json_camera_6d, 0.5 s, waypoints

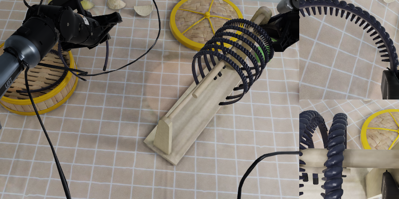R 250 -159 741, -61 -11 78, 61 -69 38, 11. L -106 -150 788, 28 -8 96, 87 -40 -29, 2. Camera 753, 0 -50 -86
{"right": {"position": [0.250, -0.159, 0.741], "rotation": [-0.500, -0.713, -0.491, 0.614, -0.692, 0.380], "gripper": 0.011}, "left": {"position": [-0.106, -0.150, 0.788], "rotation": [-0.402, -0.914, 0.047, 0.870, -0.398, -0.291], "gripper": 0.002}}

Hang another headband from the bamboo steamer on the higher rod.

{"right": {"position": [0.250, -0.159, 0.741], "rotation": [-0.500, -0.712, -0.492, 0.613, -0.693, 0.379], "gripper": 0.006}, "left": {"position": [0.028, -0.101, 0.700], "rotation": [-0.208, -0.902, -0.378, 0.807, 0.060, -0.587], "gripper": 0.000}}
